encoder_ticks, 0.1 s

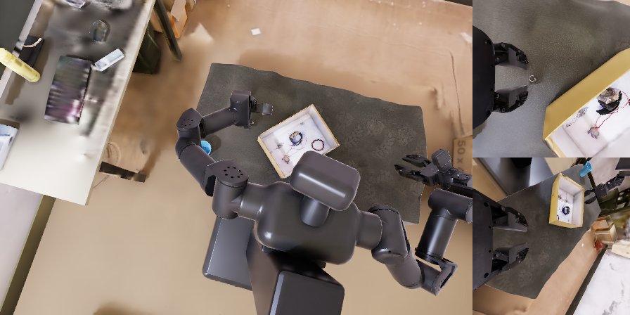R joints 28 -42 -38 -121 3 38 81, 325 -435 261, 35 44 -83, 78 -63 0, 34. L joints -45 47 -75 -90 1 43 -50, 411 245 33, 2 -14 -99, -99 -13 0, 43. Camera -11 201 1403, 15 4 -99, 26 -97 0
2368,1567,1612,673,2082,2478,2970,34,1533,2578,1195,1020,2059,2541,1479,43

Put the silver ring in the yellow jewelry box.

2368,1567,1612,673,2082,2478,2970,34,1535,2570,1194,1027,2058,2542,1483,43
